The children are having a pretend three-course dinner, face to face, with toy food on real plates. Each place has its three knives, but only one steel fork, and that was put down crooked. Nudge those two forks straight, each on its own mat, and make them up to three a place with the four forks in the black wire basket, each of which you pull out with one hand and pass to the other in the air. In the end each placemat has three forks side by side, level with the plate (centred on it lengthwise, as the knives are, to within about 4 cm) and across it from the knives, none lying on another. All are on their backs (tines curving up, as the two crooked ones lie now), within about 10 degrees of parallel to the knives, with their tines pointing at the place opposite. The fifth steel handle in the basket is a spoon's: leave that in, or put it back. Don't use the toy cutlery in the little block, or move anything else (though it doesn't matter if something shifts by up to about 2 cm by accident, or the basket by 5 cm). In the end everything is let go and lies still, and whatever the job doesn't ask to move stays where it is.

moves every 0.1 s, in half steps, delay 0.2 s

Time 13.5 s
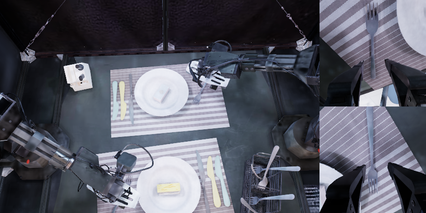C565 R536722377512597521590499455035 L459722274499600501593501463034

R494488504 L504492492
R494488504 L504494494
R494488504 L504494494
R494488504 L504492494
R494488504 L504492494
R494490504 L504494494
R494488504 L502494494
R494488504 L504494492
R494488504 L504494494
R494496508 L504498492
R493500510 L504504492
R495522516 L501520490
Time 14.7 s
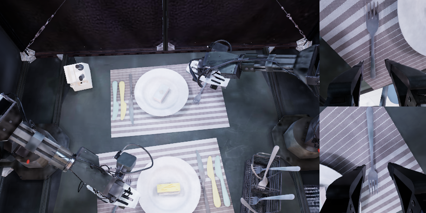C565 R536722378512597522589499455035 L459723274499600501593501463034

R497540522 L499534490
R499550524502500502493 L495546490500502498500
R503554522500498500493 L492552492
R505544514500498500495 L494548494500502500493
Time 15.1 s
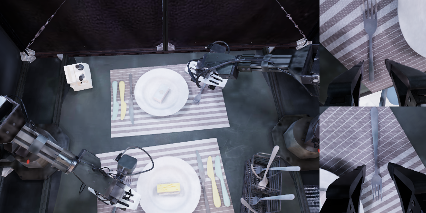C565 R535728381511597523590500456032 L459728272500600500593500463034

R504534506 L496542496500502500493
R504522504 L496532498500500500495
R504514502 L496522498
R504506500 L496516498
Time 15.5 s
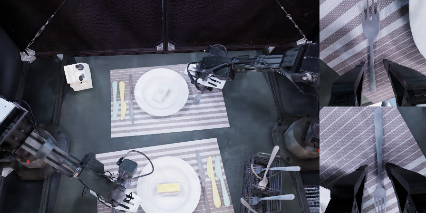C565 R535734382510597523590501456028 L459735272500600500593500463027

R506506500 L494516500
R506506500500502498472 L492516500502502502473
R506506500500502498472 L492516500502500502473
R506506498500500498485 L492516502502502502485
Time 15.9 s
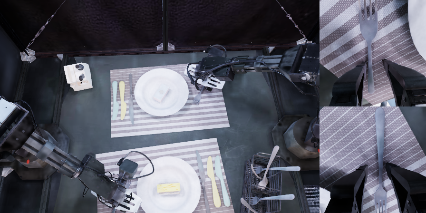C565 R535734383510597523590501457015 L459735271501600499593498463015

R504506496 L488516503504500504500
R504506498 L486516503504500506500
R506506498 L486516503504500506500
R506508496 L488514503504500504496
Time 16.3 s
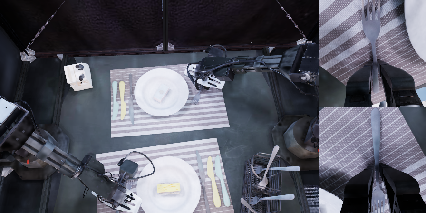C565 R535734383510597523590501456005 L460735271503600499593497463004

R504506496 L488514503
R510506497500496498496 L490514503504496504496
R514504495498490498496 L490514505504490506496
R527504492498474498496 L495512510502476506496
R541504488498462498496 L499510512502466504496
R553502487498452500496 L505508518502452504496
R559502485498446498496 L511508523502446504496
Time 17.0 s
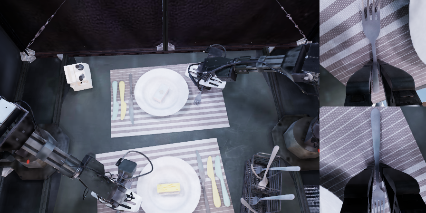C565 R537734382506597525595501470005 L460735271502600499596497474004

R559502485500448498496 L514506527504446504496
R553502487500452500496 L514504531504450504496
R539500490502466500496 L512504529504462504496
R528500494500480500496 L511504523502474502496
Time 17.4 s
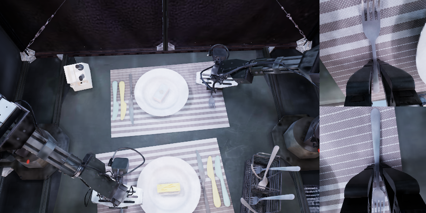C565 R545734380498597526600501503005 L461735272501600499600499504004

R518502493500490498514 L507504518502486502514
R512502497500496498514 L505506516502492502514
R508502496500498500511 L507504516502494502512
R508500498 L507504514
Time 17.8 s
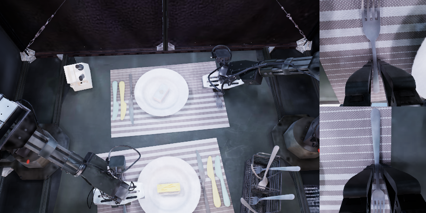C565 R548734380496596526599501512016 L462735273500600500599500513014

R508500498 L507504514
R508502496 L505506514
R508502496 L505504512
R506498496 L505500512
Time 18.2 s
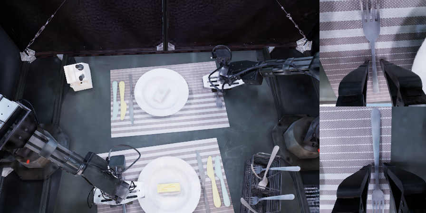C565 R548734380495596526599501513017 L462735274500600500599500513017

R506492498 L505496512
R508474496 L505476512
R506452496 L505456512
R507428486496490500500 L513422515500508492500
R507412476494478498500 L523398517501518484500
R517410453486454497500 L538384536504540472505
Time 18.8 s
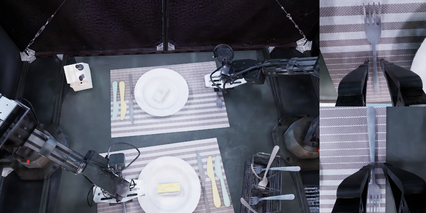C565 R550729378497597524599499515018 L462731275499600501599501513017

R526414433480434497500 L549380551506558462505
R535422416474418498506 L558380566513572455506
R542430406470410498506 L564380570519578451500
R548436399470406502505 L566380574527580448505
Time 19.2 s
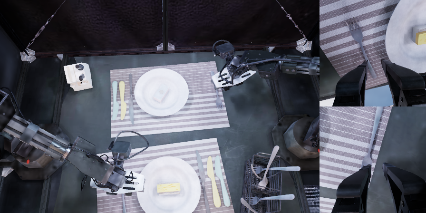C565 R554714368493599512585499552020 L468713283517599502596484478023

R548438395469404508500 L566378576531578446500
R548438395469404514500 L566378576539576446505
R548440395469406518500 L566378576543572446500
R546440395471406522500 L564380574551570449505
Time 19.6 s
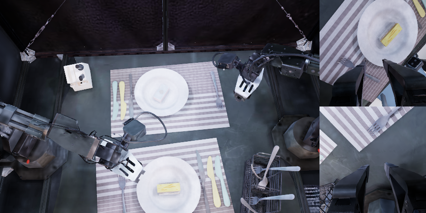C565 R562703350490599490538513592024 L478694295546589502564469430028

R546440395470406528500 L566376576555566447500
R546440395470406534506 L562386570553556451500
R546440395470408538506 L557396559547546455500
R544442396471414542505 L548424543532530466500
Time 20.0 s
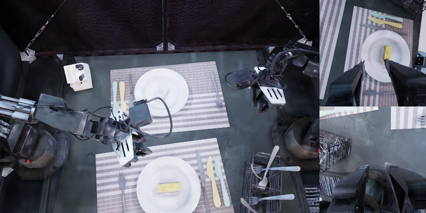C565 R571692333487594468475528593027 L489677307569572503519485403032

R544446396473418544500 L540448526520518475500
R533464414476436537500 L533470514509506485500
R524480431480452529500 L528486508502502492500
R511496457485472517500 L522490505
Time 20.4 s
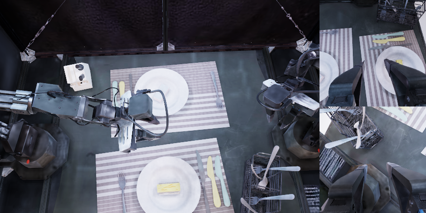C565 R579682316485585450427524564031 L495670312579562502503499400032

R506504470490486507500 L518490505
R501506482492494502500 L514486503
R499504488494496500500 L510482503502500494500
R499500490494496500500 L510482505500498494500
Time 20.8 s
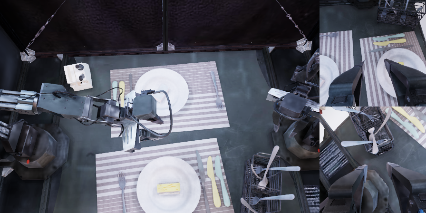C565 R580682311484582445419521554031 L497671312578562501503499400032

R498500492494496500500 L510480503500498494500
R498500492494498500500 L508482502
R496500494494498498500 L510480499500500494500
R498502492494498498500 L508482500
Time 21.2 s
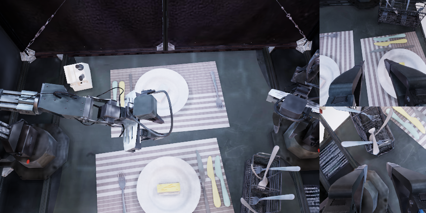C565 R580682311484582445418520554031 L497671313579562502503500400032

R498502492494498498500 L508482498
R498500492494498498500 L508484500
R498500494494498498500 L508482500
R498500494494498500500 L508482498
R496500494494498498500 L508482498
R496502494494498498500 L508482498
R496500494494498498500 L508482498
R496502492492508492500 L508482498
R497506490491516485500 L506486498
R495512486486540469500 L504492500
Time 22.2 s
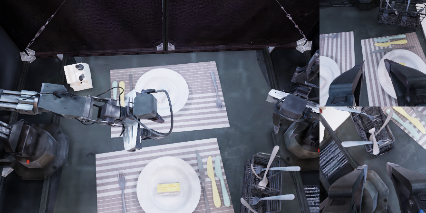C565 R580682311484582445419521555031 L497670313579561503503500400032

R493518482483560457500
R491522477479580443500
R491524475478590435500
R492526473478582441500
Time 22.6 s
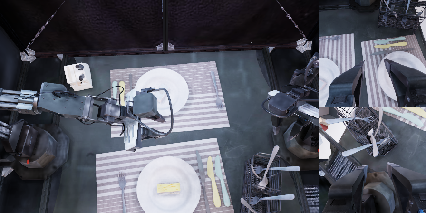C565 R579685310484582445452542577031 L498669313580560503504500400032

R491526475481572449500
R492528473486548465500
R492528473489528477500
R494526474491512489500
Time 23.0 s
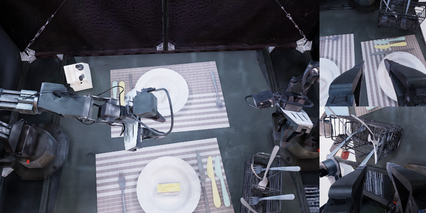C565 R578690307484581444508557582031 L498669313580560502504499400032

R493524476494504496500
R495518482
R497510484
R499506490494500498468
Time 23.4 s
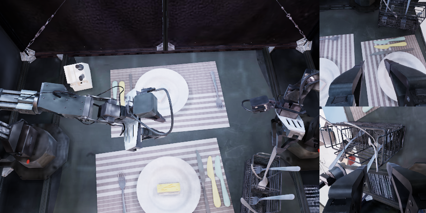C565 R577694304484581444514558580031 L498669313580560502504499400032

R499502490494500498468
R498502492494500498482
R498502494
R498502494
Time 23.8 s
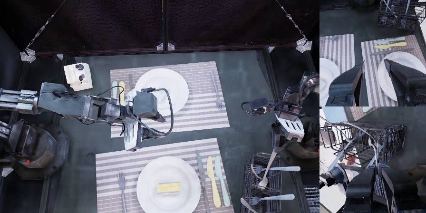C565 R577694303484581444514558580002 L498669313580560502503499400032

R498502494
R498502492
R498502492
R498502494
R498502494
R500496494
R500490494496500498499
R502476494500502498499
R500460496502500500499
R502444498506500500499
R504434498506500502499
